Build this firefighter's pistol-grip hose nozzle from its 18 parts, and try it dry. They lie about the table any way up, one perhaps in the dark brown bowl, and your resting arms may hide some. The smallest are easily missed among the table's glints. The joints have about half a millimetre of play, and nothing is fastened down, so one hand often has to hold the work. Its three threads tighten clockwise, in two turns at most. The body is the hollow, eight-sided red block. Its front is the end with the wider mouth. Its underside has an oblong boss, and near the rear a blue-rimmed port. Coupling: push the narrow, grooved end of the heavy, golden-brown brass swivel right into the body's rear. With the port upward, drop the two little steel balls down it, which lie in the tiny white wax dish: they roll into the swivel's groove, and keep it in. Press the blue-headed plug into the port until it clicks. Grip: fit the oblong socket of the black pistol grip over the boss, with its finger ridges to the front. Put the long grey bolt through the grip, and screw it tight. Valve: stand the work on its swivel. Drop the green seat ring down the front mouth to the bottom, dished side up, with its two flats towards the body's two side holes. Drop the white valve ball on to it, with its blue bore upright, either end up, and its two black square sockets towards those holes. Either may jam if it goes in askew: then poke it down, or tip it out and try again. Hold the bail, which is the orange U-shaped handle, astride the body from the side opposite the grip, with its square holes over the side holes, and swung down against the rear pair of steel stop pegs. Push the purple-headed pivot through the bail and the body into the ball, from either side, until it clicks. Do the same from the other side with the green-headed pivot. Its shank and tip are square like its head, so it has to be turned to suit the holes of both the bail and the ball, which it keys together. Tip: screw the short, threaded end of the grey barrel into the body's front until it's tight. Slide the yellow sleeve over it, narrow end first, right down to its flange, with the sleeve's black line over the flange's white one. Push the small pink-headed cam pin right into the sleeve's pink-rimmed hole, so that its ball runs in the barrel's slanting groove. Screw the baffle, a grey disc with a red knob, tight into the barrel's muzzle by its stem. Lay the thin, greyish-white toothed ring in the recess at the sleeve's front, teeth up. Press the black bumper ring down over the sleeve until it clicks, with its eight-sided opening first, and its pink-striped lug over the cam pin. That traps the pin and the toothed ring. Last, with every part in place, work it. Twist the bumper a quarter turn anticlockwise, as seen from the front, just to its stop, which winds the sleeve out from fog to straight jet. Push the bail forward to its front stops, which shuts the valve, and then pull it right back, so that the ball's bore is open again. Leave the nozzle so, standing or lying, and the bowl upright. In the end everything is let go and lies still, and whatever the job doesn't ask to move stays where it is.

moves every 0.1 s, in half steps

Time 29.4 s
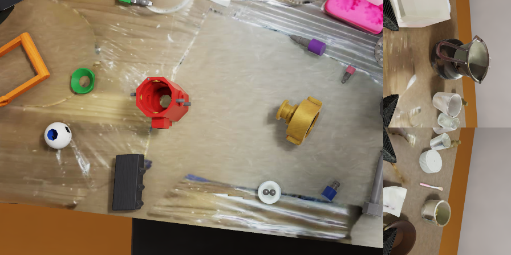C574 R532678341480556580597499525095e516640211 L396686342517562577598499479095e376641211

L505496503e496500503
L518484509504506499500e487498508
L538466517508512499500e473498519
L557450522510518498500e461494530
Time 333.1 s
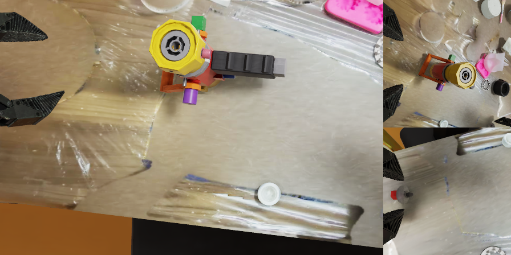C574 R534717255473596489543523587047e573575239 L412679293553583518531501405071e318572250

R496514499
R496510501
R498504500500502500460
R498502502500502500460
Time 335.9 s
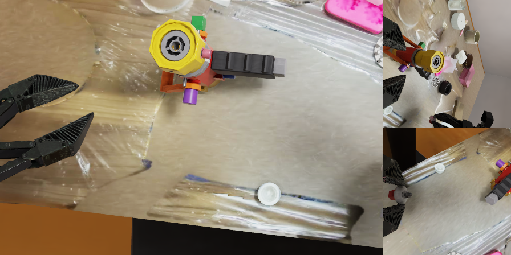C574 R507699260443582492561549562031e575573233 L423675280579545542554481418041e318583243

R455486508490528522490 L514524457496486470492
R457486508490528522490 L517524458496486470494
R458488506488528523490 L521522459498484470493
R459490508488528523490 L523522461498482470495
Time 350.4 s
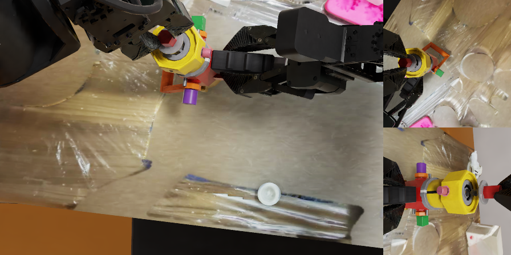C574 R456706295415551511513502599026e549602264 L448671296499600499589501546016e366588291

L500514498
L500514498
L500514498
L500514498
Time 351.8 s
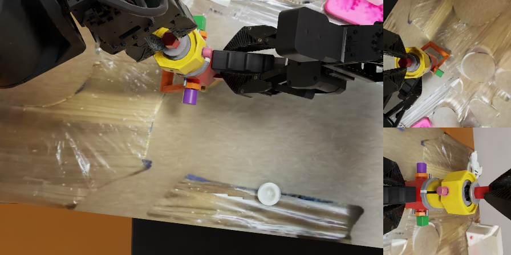C574 R456706295415551511513502599026e549602264 L448674296499600499589502546016e367589291

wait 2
L498502500500548500490
L498502500500594498490
L496502503500614498490
L494502503500620498490
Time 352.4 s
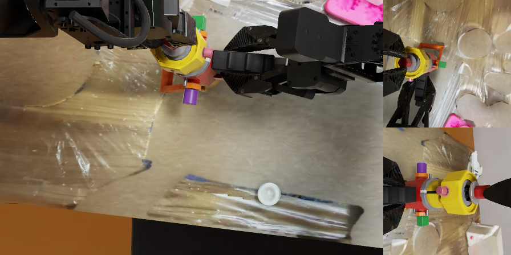C574 R457706295415551511513502599026e549602264 L448674296499600499600501491016e367583293

L496502503500626500490
L497502505498630500490e567460522
L496502503498616500490
L496502503498600500490e561488513
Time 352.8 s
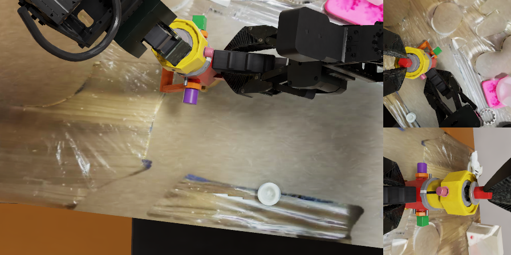C574 R457706295415551511513502599026e549602264 L447674296500600499563500422016e376576296

L498502502498570502490
L500502502498548500490
L500502502500540500490
L500502500500538500490
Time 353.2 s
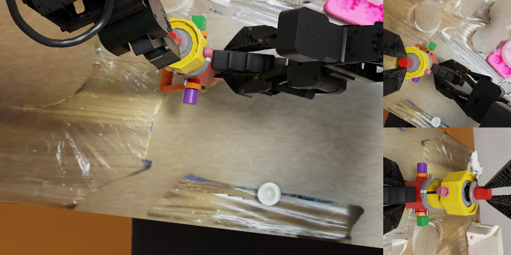C574 R457706295415551511513502599026e549602264 L447674297499600498533499406016e383577297

L502502500500524500490
L502502500500508500490
hold
hold
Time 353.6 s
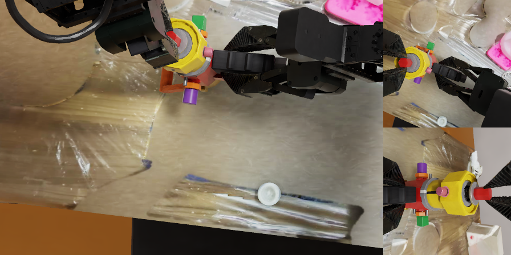C574 R457706295415551511513502599026e549602264 L447674297499600499523499403016e384577297

hold
Le505472503
Le511442506
Le519428505
Le523428502
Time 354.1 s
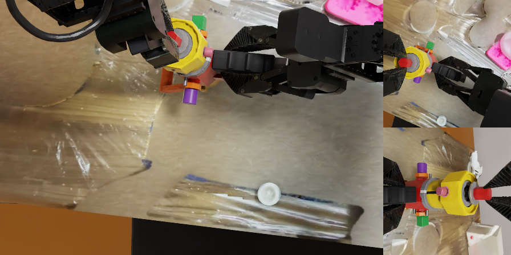C574 R457706295415551511513502599026e549602264 L447674297499600498524498403016e387567297

Le528428497
Le531430494
Le535434490
Le538436487
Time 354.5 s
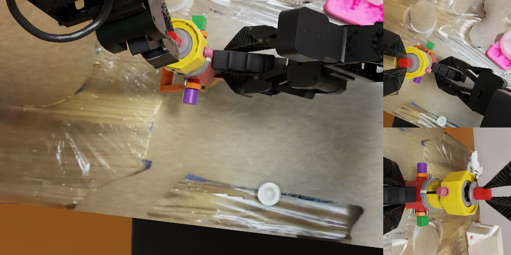C574 R457706295415551511513502599026e549602264 L447674297499600498524499403016e393554296

Le541438482
Le532456486
hold
hold
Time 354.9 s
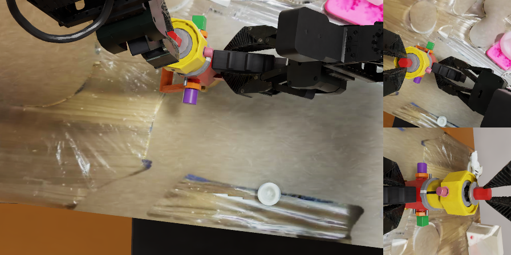C574 R457706295415551511513502599026e549602264 L447674297499600499523499403016e398547294

hold
hold
L500502500500518500490
L500502500500536500490
L500502500502542500490e485520507
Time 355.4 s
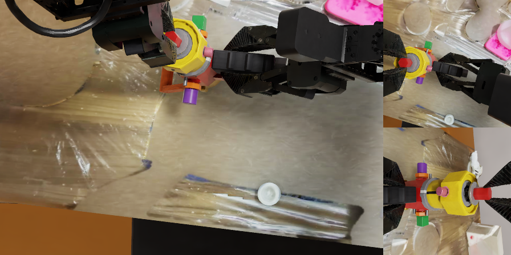C574 R457706295415551511513502599026e549602264 L447674297498600499507499400016e398547294

L500502498500542498490e477526510
L500502498498542498490
L502502498500542498490
L500502498500544500490e483514505
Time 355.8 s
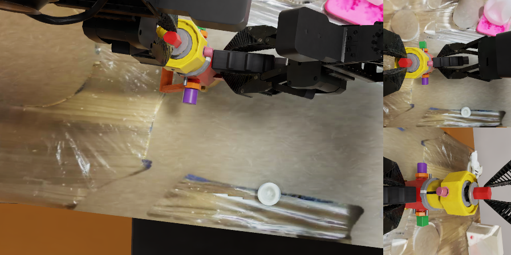C574 R457706295415551511513502599026e549602264 L447674297498600499476499403016e396549295

L500502498500544500490e479518506
L501502496498548498490
L501502496498554498490
L499502496500576498490
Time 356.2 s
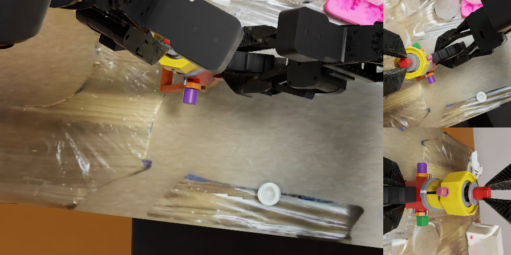C574 R457706295415551511513502599026e549602264 L447674298498600499441498420016e393549295

L500502498500596498490e481482495
L499502496498606498490e477488498
L499502496498608498490
L499502496498612498490
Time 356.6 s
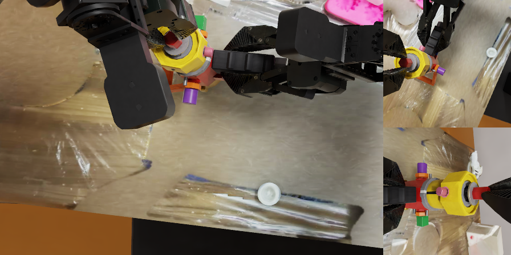C574 R457706295415551511513502599026e549602264 L448674298499600500401499484015e391545294

L499502496498612500490e504502501
L499502496498610500490e507514505
L499502496496608501490
L499502496496604501490
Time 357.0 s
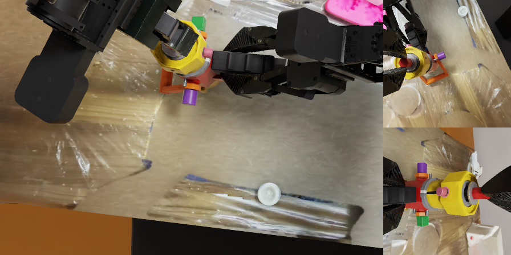C574 R456706295415551510513502599026e549602264 L448675297499600500421500562015e394546294

L499502496498600500490e523516502
L498502498498574500490e503524508
L499502496498550500490
L499502496498536500490
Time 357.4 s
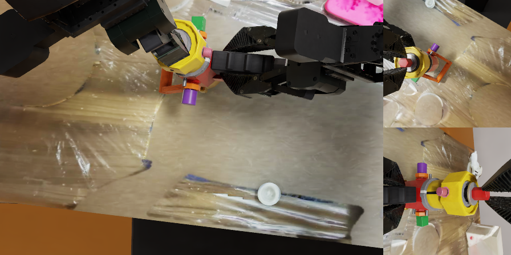C574 R456706295415551510513502599026e549602264 L448675297499600499460500592015e397548295

L499502496500530500490e489524508
L497502496500516500490e483526507
hold
hold
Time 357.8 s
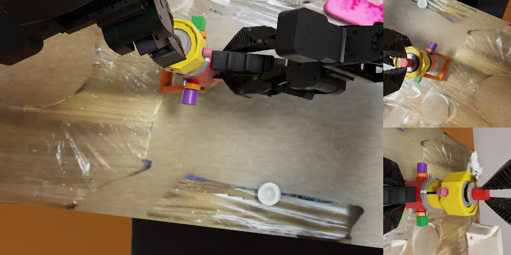C574 R456706295415551510513502599026e549602264 L448675297499600500470500595015e396551295

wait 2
L498500498498500500517
L498500498498500500517
L498500498500500500515
L498500498500500500507
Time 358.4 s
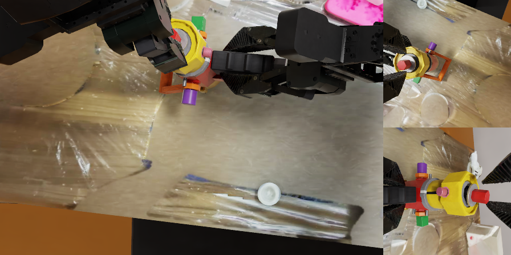C574 R456706295415551510513502599026e549602264 L448675297499600499470500595030e396551295

hold
hold
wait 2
L500500498500468502500
L500500500500436502500
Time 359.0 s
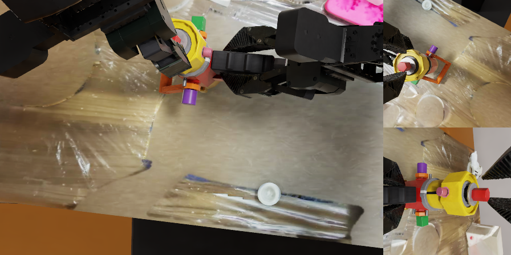C574 R456706295415551510513502599026e549602264 L449675296499600499455501590031e393552296

L498502509502410502500e443532509
L493502507502394502500e424540508
L497502492498388500500
L499500492500390500500
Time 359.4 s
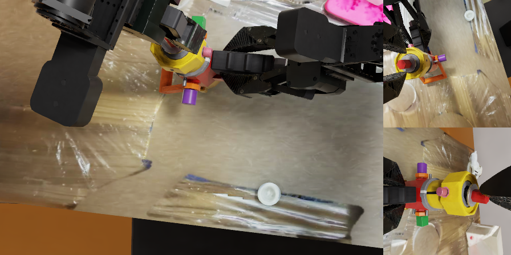C574 R456706295415551510513502599026e549602264 L448675298498600500406499533031e382558297

L499500492500392500500
L498500490500392500500
L498500490500392500500
L500498490500390500500
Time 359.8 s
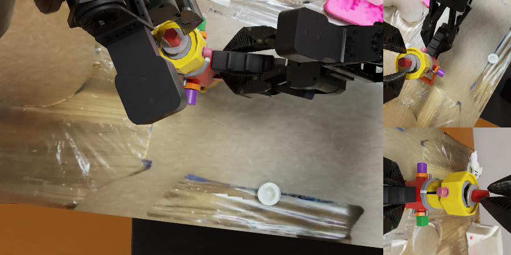C574 R456706295415551510513502599026e549602264 L447675298498600500410498456031e377566296

L504498489500394500500
L508498488500398500500
L512500486498442498500
L514500487497484496500
